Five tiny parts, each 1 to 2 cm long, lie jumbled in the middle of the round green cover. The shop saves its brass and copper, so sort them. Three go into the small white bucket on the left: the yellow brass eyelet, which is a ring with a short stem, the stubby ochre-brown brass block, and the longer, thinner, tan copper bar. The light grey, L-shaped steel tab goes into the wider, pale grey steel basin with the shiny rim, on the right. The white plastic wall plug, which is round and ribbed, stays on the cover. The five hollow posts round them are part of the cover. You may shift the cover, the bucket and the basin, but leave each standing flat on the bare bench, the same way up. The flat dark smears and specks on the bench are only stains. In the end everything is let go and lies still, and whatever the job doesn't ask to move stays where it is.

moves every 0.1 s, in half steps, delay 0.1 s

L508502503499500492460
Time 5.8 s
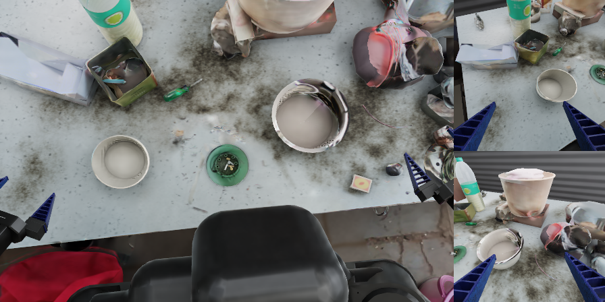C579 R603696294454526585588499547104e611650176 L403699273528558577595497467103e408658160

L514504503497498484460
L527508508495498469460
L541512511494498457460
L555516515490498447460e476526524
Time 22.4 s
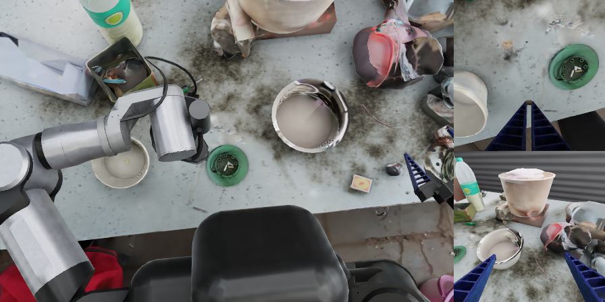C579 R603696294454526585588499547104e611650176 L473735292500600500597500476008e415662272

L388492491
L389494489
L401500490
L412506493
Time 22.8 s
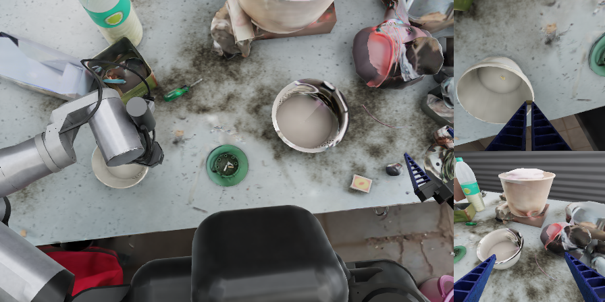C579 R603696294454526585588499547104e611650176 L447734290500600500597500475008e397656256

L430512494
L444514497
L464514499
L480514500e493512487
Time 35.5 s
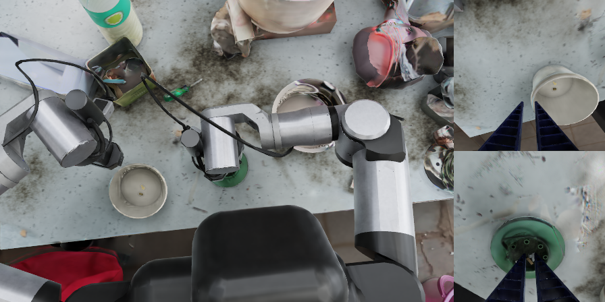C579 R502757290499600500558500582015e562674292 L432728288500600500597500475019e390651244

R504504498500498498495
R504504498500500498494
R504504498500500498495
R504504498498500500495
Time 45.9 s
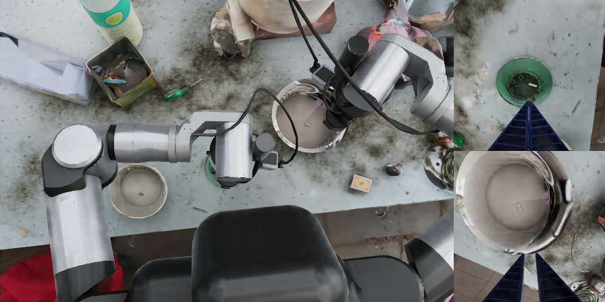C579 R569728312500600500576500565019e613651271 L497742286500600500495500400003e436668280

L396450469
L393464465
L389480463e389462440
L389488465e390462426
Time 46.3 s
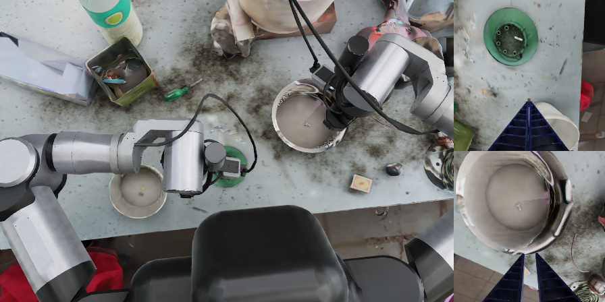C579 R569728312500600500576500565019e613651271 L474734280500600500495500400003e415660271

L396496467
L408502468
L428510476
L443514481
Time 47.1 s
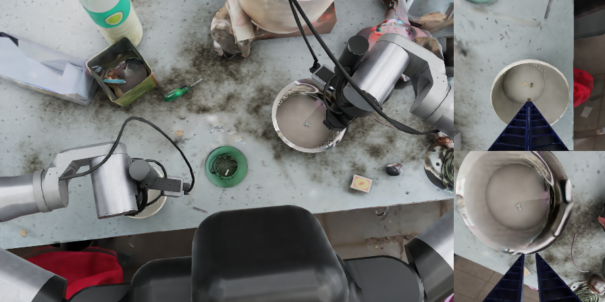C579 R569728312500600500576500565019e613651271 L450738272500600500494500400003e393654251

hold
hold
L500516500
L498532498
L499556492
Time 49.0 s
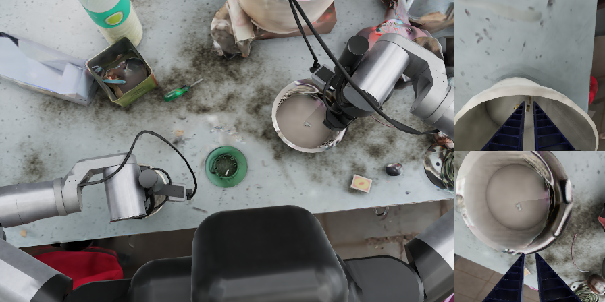C579 R569728312500600500576500565019e613651271 L450756270500600499494499400014e394665251

L500436504
L500414504
L501410508504502500535
L499412508504502500535
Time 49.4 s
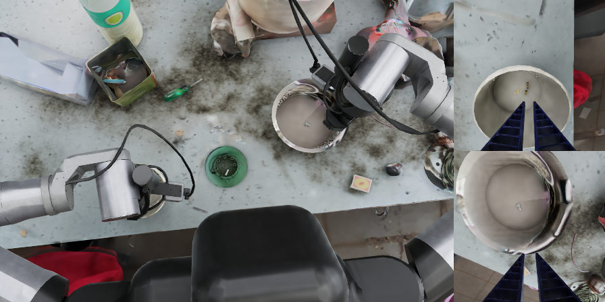C579 R569728312500600500576500565019e613651271 L450741270500600498494498400028e393658250

L499426508504502500521e495472492
L499440508e497482494
L500462502
L500474504
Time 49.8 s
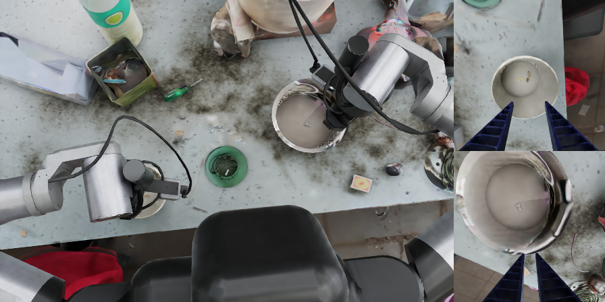C579 R569728312500600500576500565019e613651271 L450728270500600499494499400049e392652249

L500486502
L498494502
hold
hold
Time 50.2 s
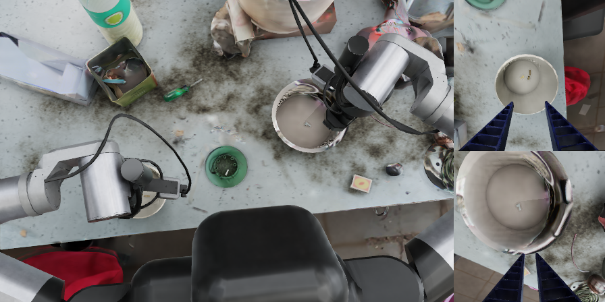C579 R569728312500600500576500565019e613651271 L450727271500600500494500400049e392651249

hold
hold
hold
hold
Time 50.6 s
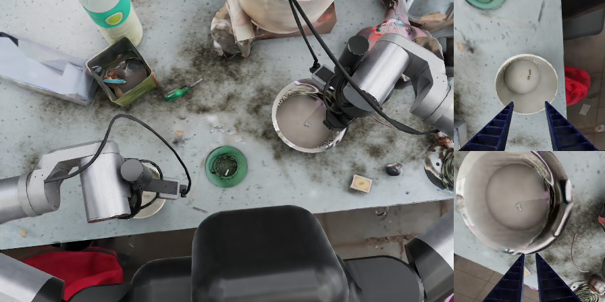C579 R569728312500600500576500565019e613651271 L450727271500600500493500400049e392651249

hold
hold
hold
hold
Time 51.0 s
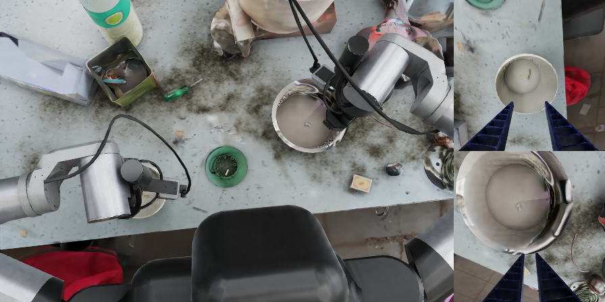C579 R569728312500600500576500565019e613651271 L450727271500600500493500400049e392651249

hold
hold
hold
hold
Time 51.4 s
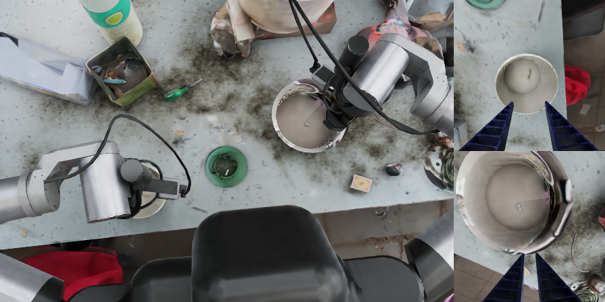C579 R569728312500600500576500565019e613651271 L450727271500600500493500400049e392651249

done
